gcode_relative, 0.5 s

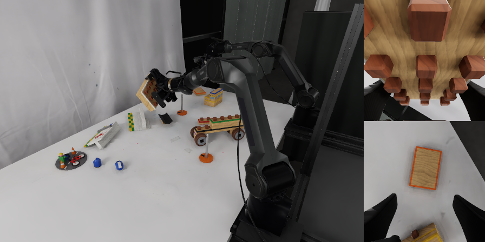R 555 -396 96, 36 -24 -90, -52 -85 2, 82. L 571 16 176, 92 -25 -29, 37 39 84, 95. Camera -47 715 497, 50 -73 -47, -83 -56 0

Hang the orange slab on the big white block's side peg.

T1 G91 G1 X16.1 Y-12.0 Z-21.3 A-0.7 B-1.9 C-4.1 S81.4
T2 G91 G1 X0.0 Y0.0 Z0.0 A0.0 B0.0 C0.0 S54.6
